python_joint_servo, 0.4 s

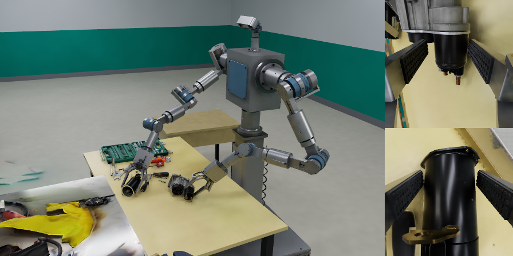R joints 153 -103 -135 -20 37 42 -34, 680 11 31, 54 30 -79, 77 -55 31, 71. L joints -69 -69 143 -119 24 49 46, 397 147 45, 58 -41 -70, -70 18 -69, 55. Camera 951 1671 968, -33 -88 -34, -94 35 0
right.servo_j([2.672, -1.798, -2.364, -0.348, 0.646, 0.730, -0.596])
right.gripper.move(0.071)
left.servo_j([-1.210, -1.196, 2.499, -2.083, 0.425, 0.847, 0.804])
left.gripper.move(0.055)

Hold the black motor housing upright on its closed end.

right.servo_j([2.682, -1.811, -2.364, -0.312, 0.658, 0.714, -0.609])
right.gripper.move(0.029)
left.servo_j([-1.125, -1.216, 2.460, -2.041, 0.544, 0.725, 0.768])
